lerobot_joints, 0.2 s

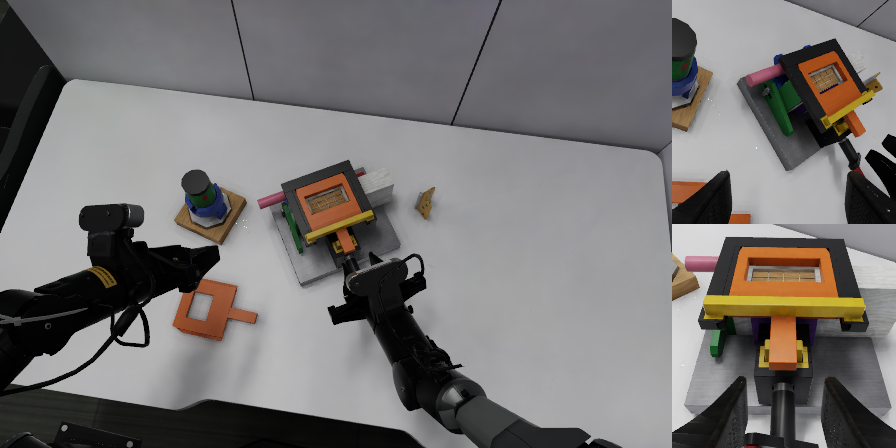R joints 44 104 -38 19 -32 -11, 344 -43 118, 74 45 -50, 52 -85 0, 38. L joints -17 62 -39 -27 26 -4, 287 177 233, 62 -39 -68, -4 -89 46, 60. Camera 101 -46 870, 38 6 -92, 16 -99 0
{"right_j1.pos": 44.1, "right_j2.pos": 103.9, "right_j3.pos": -37.5, "right_j4.pos": 18.8, "right_j5.pos": -32.3, "right_j6.pos": -11.4, "right_grip.pos": 38, "left_j1.pos": -17.4, "left_j2.pos": 62.1, "left_j3.pos": -39.3, "left_j4.pos": -26.6, "left_j5.pos": 26.3, "left_j6.pos": -3.9, "left_grip.pos": 60}

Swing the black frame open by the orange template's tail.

{"right_j1.pos": 43.3, "right_j2.pos": 106.9, "right_j3.pos": -40.2, "right_j4.pos": 17.1, "right_j5.pos": -32.6, "right_j6.pos": -10.4, "right_grip.pos": 38, "left_j1.pos": -17.4, "left_j2.pos": 62.1, "left_j3.pos": -39.2, "left_j4.pos": -26.5, "left_j5.pos": 26.3, "left_j6.pos": -3.9, "left_grip.pos": 60}
